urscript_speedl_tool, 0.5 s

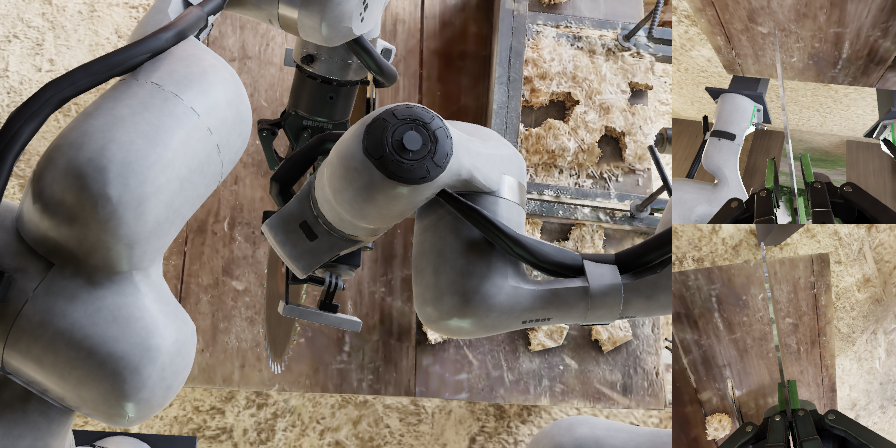R -39 910 234, -28 96 1, -96 -28 7, 4. L -47 937 309, -24 71 -66, 96 28 -4, 25. Camera 1215, 0 96 28, 100 0 0

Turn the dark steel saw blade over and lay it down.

speedl(in_tool([0.000, 0.002, 0.002, -0.01, -0.01, 0.03]), a=5) # right
rq_move(255) # right
speedl(in_tool([0.010, -0.055, -0.091, 0.00, 0.00, 0.00]), a=5) # left
rq_move(1) # left
